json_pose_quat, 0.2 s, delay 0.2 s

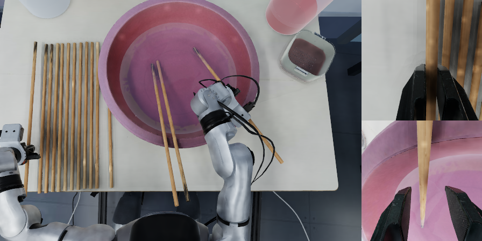R 382 -191 142, 26 -43 -86, -56 66 -50, 35. L 241 419 32, 30 2 -95, 7 -100 -1, 9. Camera 155 4 859, 21 -7 -97, -1 -100 7
{"right": {"position": [0.382, -0.191, 0.142], "rotation": [0.052, -0.325, 0.909, -0.255], "gripper": 0.035}, "left": {"position": [0.241, 0.419, 0.032], "rotation": [0.008, -0.988, -0.032, -0.151], "gripper": 0.009}}

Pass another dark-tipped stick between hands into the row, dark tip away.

{"right": {"position": [0.394, -0.206, 0.119], "rotation": [0.062, -0.321, 0.908, -0.261], "gripper": 0.031}, "left": {"position": [0.244, 0.416, 0.012], "rotation": [0.007, -0.987, -0.028, -0.158], "gripper": 0.000}}
